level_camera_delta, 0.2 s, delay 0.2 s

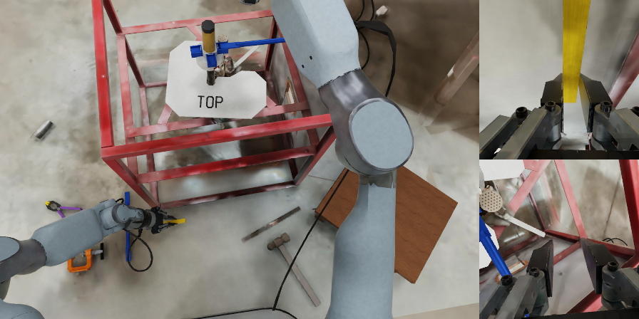R 42 624 646, -9 86 50, 10 -49 87, 28. L -182 1240 185, 54 84 7, -13 0 99, 14. Camera 1297, 4 94 33, 100 -5 0

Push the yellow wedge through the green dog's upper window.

R500500500500500500501 L503492500500501499486
